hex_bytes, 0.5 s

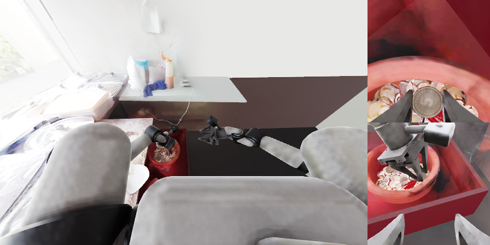R 96 477 371, -87 44 22, 25 1 97, 45. L -79 609 396, 26 90 35, 81 -1 -58, 27. Base. Camera 513, 0 71 70, 100 0 0

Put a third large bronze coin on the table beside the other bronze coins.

8008008008008008007C98177E07AA8107F9801C1C800800800
